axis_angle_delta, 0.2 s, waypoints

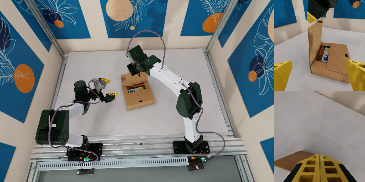R 430 17 207, 55 33 -77, 51 -86 1, 0. L 323 146 159, 48 -86 -17, -87 -49 0, 92. Camera -170 -9 956, 50 1 -86, -2 -100 -2

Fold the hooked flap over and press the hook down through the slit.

right position: 0.2 0.1 0.4; rotation: 0.59 -0.73 -0.34 1.5
left gripper: 9.3
